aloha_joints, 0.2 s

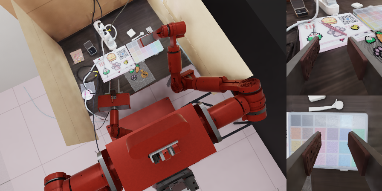R joints -61 115 98 -103 -24 106 -14, 511 -218 97, 37 4 -93, 5 -100 -2, 36. L joints -60 -106 152 -111 66 49 -34, 377 57 67, 84 -32 -43, -35 -94 1, 38. Camera 72 25 1142, 16 -7 -99, -43 -90 0
[-1.054, -1.857, 2.658, -1.934, 1.156, 0.857, -0.598, 0.41, -1.068, 2.001, 1.707, -1.795, -0.422, 1.843, -0.250, 0.39]

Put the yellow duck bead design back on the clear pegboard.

[-1.054, -1.857, 2.658, -1.934, 1.156, 0.857, -0.598, 0.40, -1.018, 2.000, 1.646, -1.678, -0.368, 1.823, -0.087, 0.38]
